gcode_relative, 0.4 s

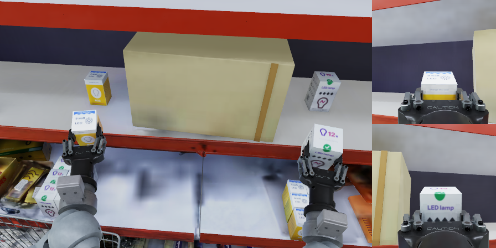R 509 -348 435, 92 -29 27, -30 -95 0, 61. L 575 250 443, 98 14 17, 14 -99 0, 54. Camera 2 11 913, 77 -3 -63, -2 -100 2

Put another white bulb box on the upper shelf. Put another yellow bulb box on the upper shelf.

T1 G91 G1 X82.7 Y-56.1 Z18.4 A2.1 B7.6 C4.8 S55.6
T2 G91 G1 X77.4 Y16.6 Z10.1 A-0.8 B11.1 C-7.8 S48.0
